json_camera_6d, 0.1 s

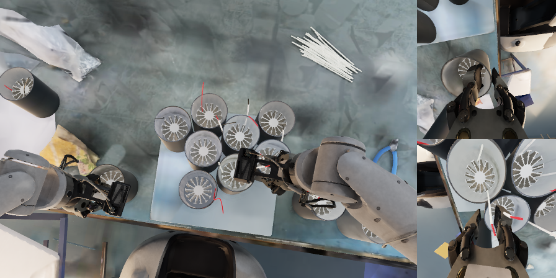R 140 82 782, -34 12 93, 23 -95 21, 30. L -250 146 787, 33 28 90, -25 95 -20, 17. Camera 928, 0 -21 -98
{"right": {"position": [0.140, 0.082, 0.782], "rotation": [-0.912, -0.287, -0.293, 0.231, -0.950, 0.211], "gripper": 0.030}, "left": {"position": [-0.250, 0.146, 0.787], "rotation": [0.910, 0.163, -0.382, -0.254, 0.946, -0.203], "gripper": 0.017}}

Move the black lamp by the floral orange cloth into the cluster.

{"right": {"position": [0.146, 0.074, 0.743], "rotation": [-0.914, -0.289, -0.285, 0.234, -0.949, 0.210], "gripper": 0.031}, "left": {"position": [-0.250, 0.146, 0.787], "rotation": [0.910, 0.163, -0.381, -0.255, 0.945, -0.203], "gripper": 0.000}}
